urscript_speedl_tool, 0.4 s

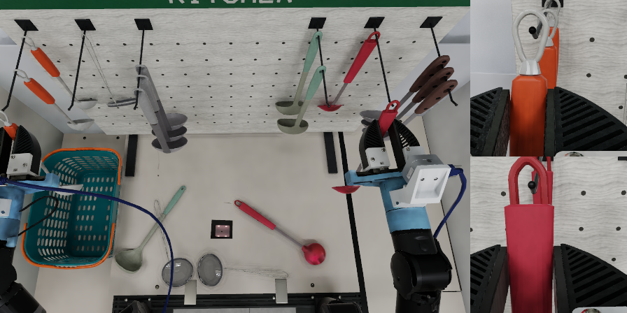R 275 504 227, -4 6 100, 100 1 4, 24. L -384 501 209, -10 5 99, 100 0 10, 18. Camera 1021, 1 95 32, 100 -1 0

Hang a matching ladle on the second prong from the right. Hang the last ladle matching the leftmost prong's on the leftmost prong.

speedl(in_tool([-0.010, 0.000, 0.029, -0.01, -0.05, 0.02]), a=5) # right
rq_move(255) # right
speedl(in_tool([0.000, 0.000, 0.000, 0.00, 0.00, 0.00]), a=5) # left
rq_move(255) # left
